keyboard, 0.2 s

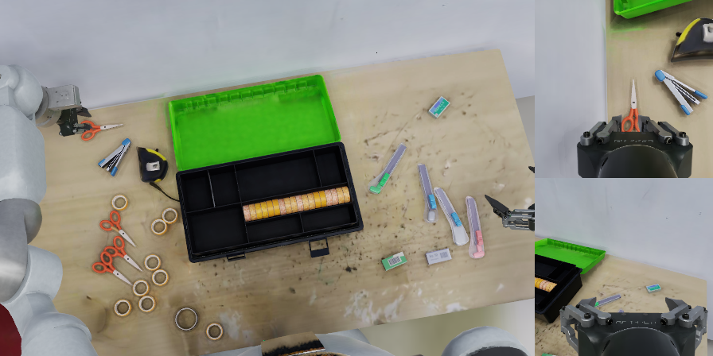R 447 1085 298, -45 57 69, 85 2 53, 102. L -405 1287 494, 18 96 21, 14 18 -97, 25. Camera 1340, 0 96 27, 100 0 0

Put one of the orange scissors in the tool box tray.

L> d4 f12 w1 e1 x2
